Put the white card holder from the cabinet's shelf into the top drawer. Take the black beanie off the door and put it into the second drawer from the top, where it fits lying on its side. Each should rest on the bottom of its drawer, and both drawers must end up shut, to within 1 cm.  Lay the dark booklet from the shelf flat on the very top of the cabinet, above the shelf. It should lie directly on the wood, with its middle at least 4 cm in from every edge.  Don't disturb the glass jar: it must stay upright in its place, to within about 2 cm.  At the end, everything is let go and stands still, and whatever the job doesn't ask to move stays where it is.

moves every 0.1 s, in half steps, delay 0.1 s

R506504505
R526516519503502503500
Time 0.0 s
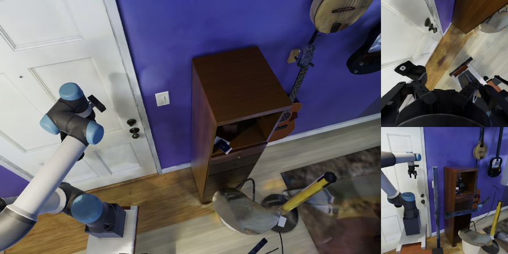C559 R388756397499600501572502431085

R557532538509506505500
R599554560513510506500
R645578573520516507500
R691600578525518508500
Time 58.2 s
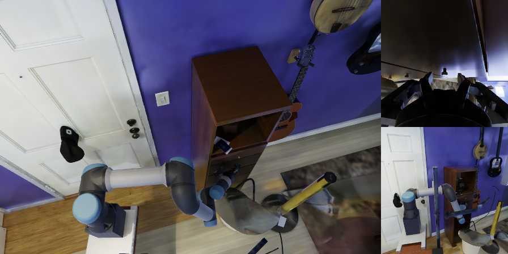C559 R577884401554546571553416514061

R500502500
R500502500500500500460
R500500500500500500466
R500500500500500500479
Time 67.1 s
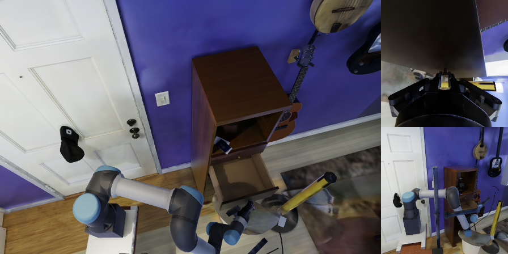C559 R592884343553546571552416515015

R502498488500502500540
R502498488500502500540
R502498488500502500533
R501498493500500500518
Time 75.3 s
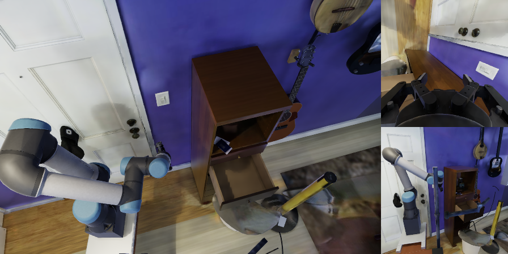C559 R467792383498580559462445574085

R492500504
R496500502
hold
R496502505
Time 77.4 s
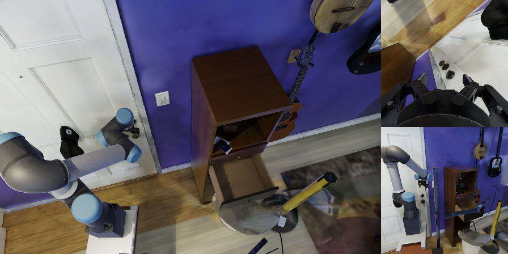C559 R405804428480594528409472531085

R293524550497448479500
R279524538500446479500
R253526529502442476500
R303520519503454481500
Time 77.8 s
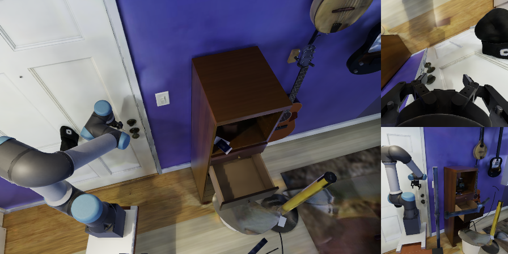C559 R376807434484596522402482506085

R294520509504454480500
R290520495506454481500
R279520483508452481500
R273520471510450482500
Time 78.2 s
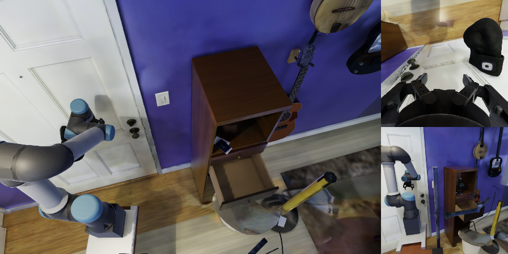C559 R354809434487597521401489489085

R284520461510454482500
R303518457510458485500
R330514456510464488500
R365512462508472491500
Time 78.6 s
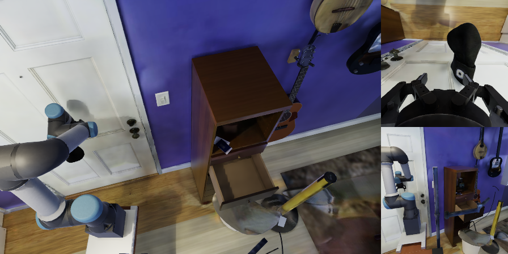C559 R328812429490597522405497470085

R402508470505480494500
R437506481503488497500
R465504492501494498500
R481502497
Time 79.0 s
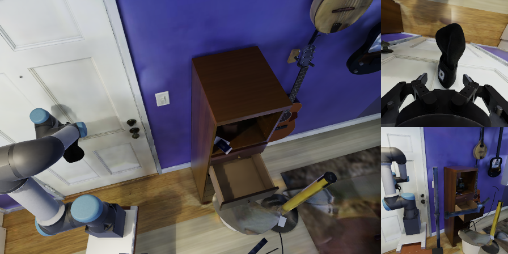C559 R317813425490597523408500462085

R492500501
R495500503
R499500504
hold
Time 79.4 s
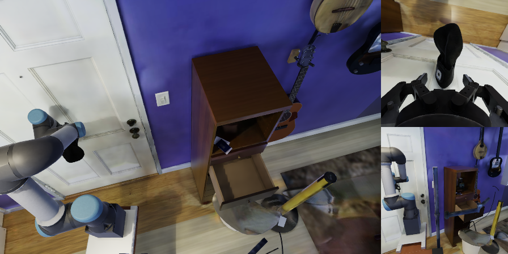C559 R316813425490597523408500462085

hold
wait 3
R499510507
R497520513
R493530518500502500500
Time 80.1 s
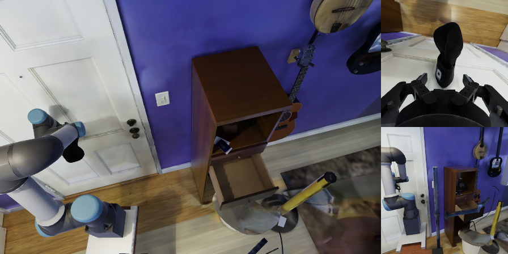C559 R316813426490597523408500462085

R493530518
R493534518
R493536518
R491540516500502500500
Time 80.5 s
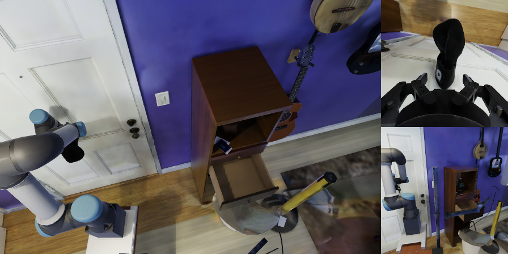C559 R315818429490597524407500463085

R490542518
R490544518
R490546518500502500500
R490542515
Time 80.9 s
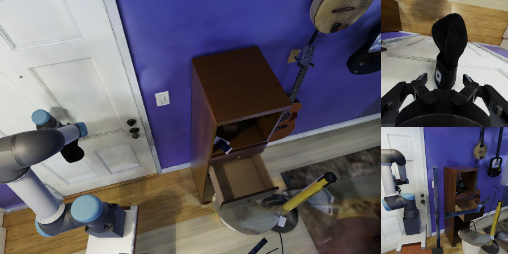C559 R314823431490597524407500464085

R491542514
R491542511
R491544511
R492540509
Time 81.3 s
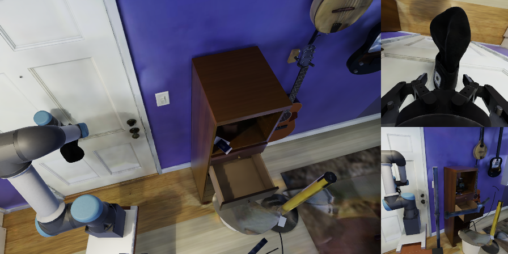C559 R314827433491597524407500464085

R495530506
R496520502
R497510500500500500460
R496506499500500500460
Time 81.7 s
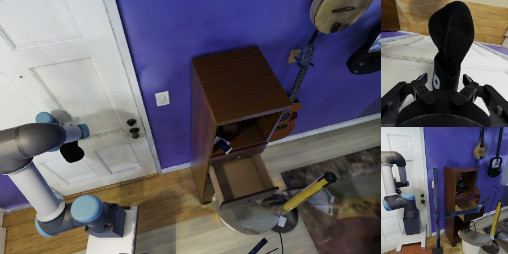C559 R313831433491597524407500464085

R497502497500500500460
hold
R497500497500500500460
R498500499500500500460
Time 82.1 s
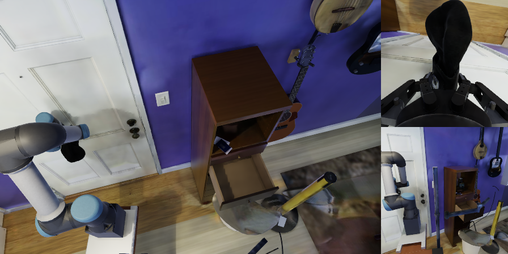C559 R313831433491597524407500464057

R498500499500500500460
R500500500500500500460
R500500500500500500460
hold
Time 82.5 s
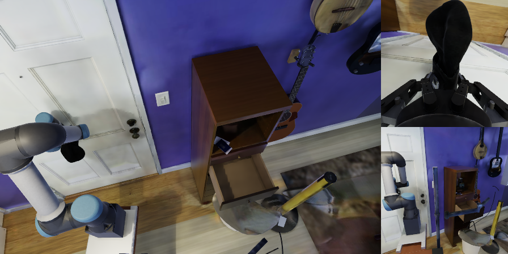C559 R313831433491597524407500464056

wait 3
R500494500
R500486500
R501478498
R501470498
R503470490
R505472478
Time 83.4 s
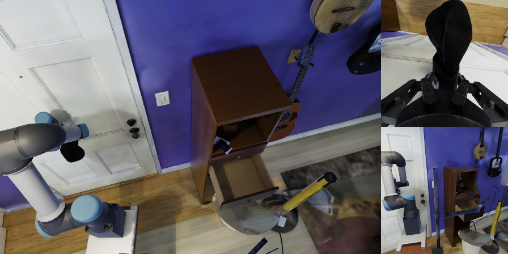C559 R313829433491597524407500464056

R509474468
R509478461
R510482464
R510480464
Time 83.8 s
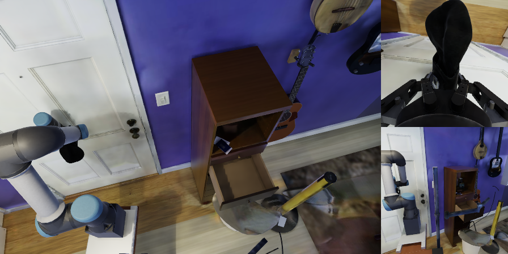C559 R314826429491597524407500464056

R510480464
R510478464
R511478465
R510478467
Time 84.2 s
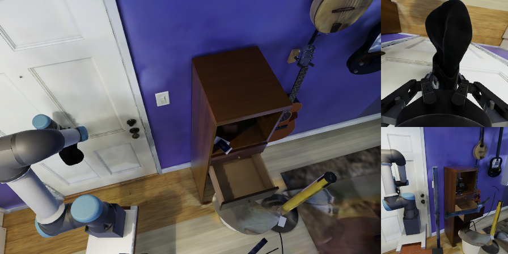C559 R315824425491597524407500464056

R509480471
R508480472
R508482475
R507484477
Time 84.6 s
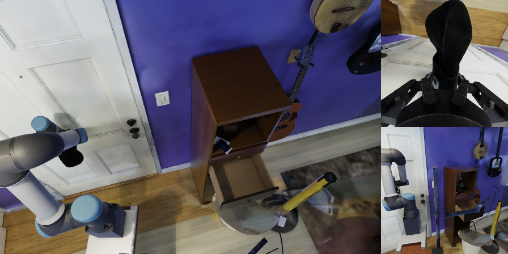C559 R316822421491597524407500464056

R507486480
R504488483
R505482478
R506476474
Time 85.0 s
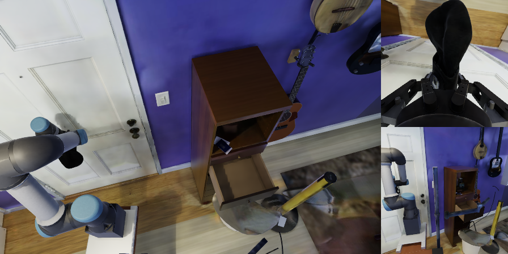C559 R317821419491597524407500464056

R509472468
R508474472
R507480480
R503488487
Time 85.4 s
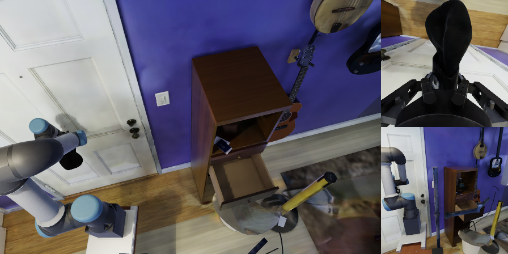C559 R318818416491597524407500464056

R504492493
R501496496
R501496498
hold
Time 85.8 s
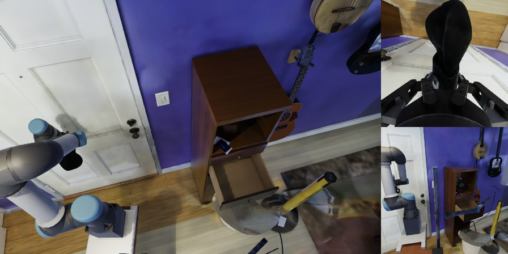C559 R318817415491597524407500464056

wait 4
R505502504
R519500511500502500490
R543498521498506499490
R574496534497510500490
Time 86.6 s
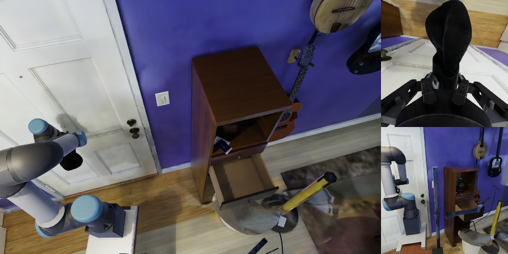C559 R319817416491597524406500465056

R606494545494516500490
R639492552493520502490
R669490557493524502490
R699488556492528504490
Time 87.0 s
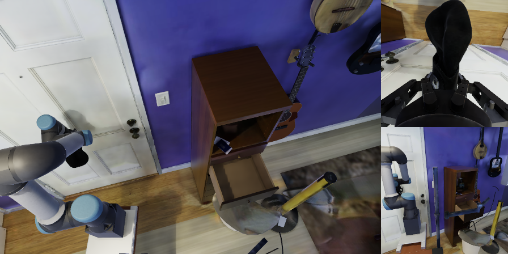C559 R332816421492597522404499471056

R726486549490532505490
R749484537490534505490
R769482523491538508490
R709486509492530506490
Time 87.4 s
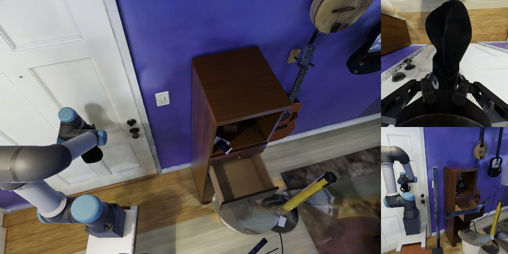C559 R363814428493598519401496486056

R719486494494532508490
R728484478495534509490
R753482457497538510490
R701484460498530509490
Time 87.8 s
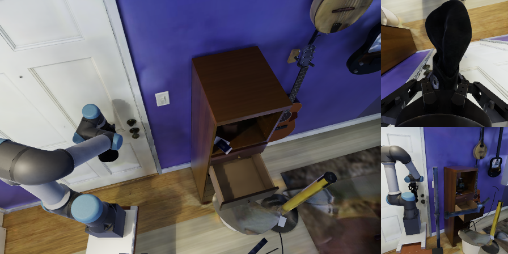C559 R391812426493598518400493500056

R711484443499532510490
R715482422501536511490
R730480401502540513490
R682484415501532511490
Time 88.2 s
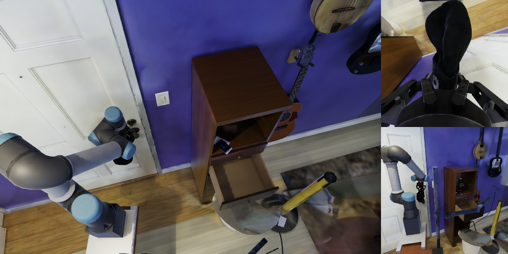C559 R413811420491598519401489512056

R681482397504534511490
R677482383505536510490
R681480363507540511490
R680478346509542511490
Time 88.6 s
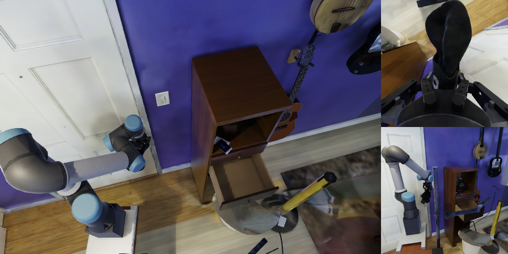C559 R439808405490597522406484528056

R669478337511542509490
R651478334512542508490
R631478336512540508490
R610480345512538505490
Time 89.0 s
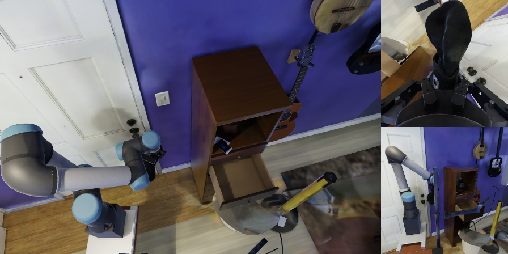C559 R456806388491596527411480542055

R593482356512534505490
R574484372512530502490
R558486392510526501490
R542490413507520501490
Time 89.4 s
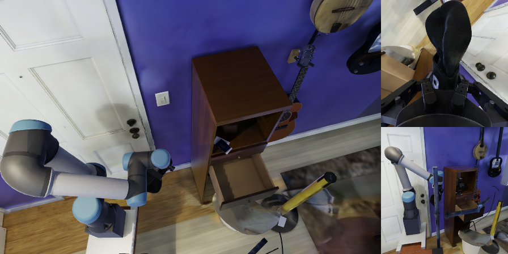C559 R467803371493594532418476553055

R530492436506514500490
R518496460504510501490
R511498478
R505498488
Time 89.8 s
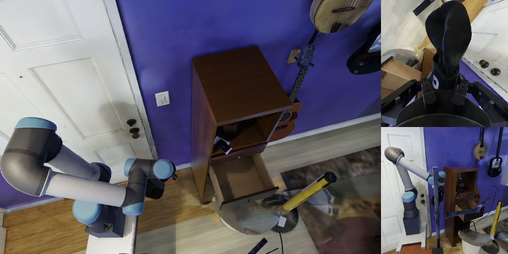C559 R470803364495594535422475557055

R502500494
R501500496
R510498498
R535490498500504500490
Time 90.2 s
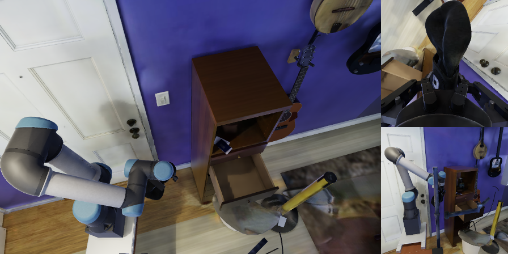C559 R470802363495593535422474557055

R575480498498510499490
R625468498497516500490
R676460499497524500490
R723458503497530500490
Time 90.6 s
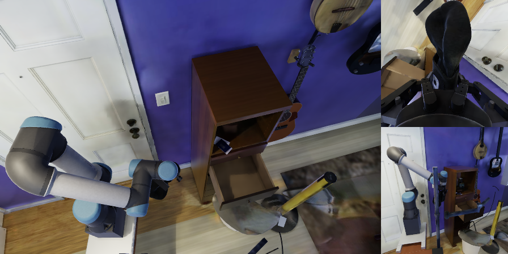C559 R480800363497594535425475561055

R764464506497536500490
R715476506497528500490
R737486511497532500490
R757502515498536499490
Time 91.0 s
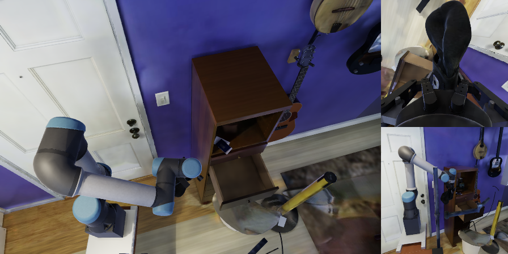C559 R508795363501594534434475571055

R707506515498528499490
R734520520500534500490
R751538526500536500490
R701536523500530500490
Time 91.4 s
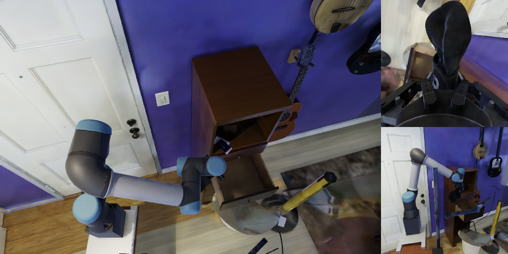C559 R536796364506594533444475579055

R718552527501532498490
R724568532503534500490
R733586537504538498490
R730600540504538498490
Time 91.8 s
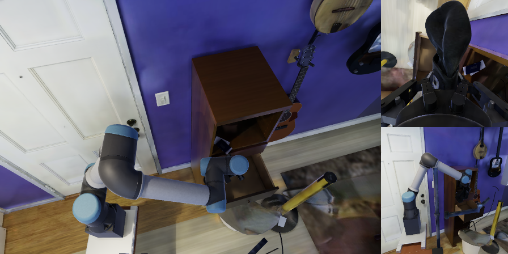C559 R567804368511594533458474587055

R711606542504538498490
R678602540504534498490
R642590536503528500490
R600570530503520500490
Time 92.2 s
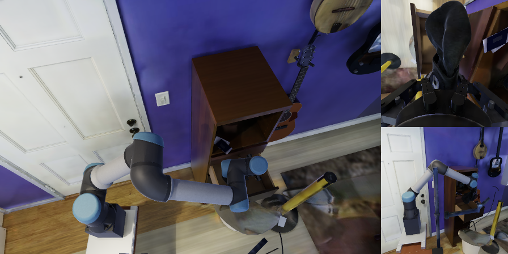C559 R588814371516593533470473592055

R563548522503512500490
R535530514502506501490
R518518510
R508512509
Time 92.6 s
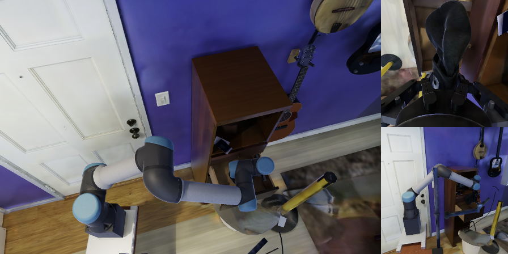C559 R596819373518593532475472593055

R504508508
R501506508
R499504507
R500504506
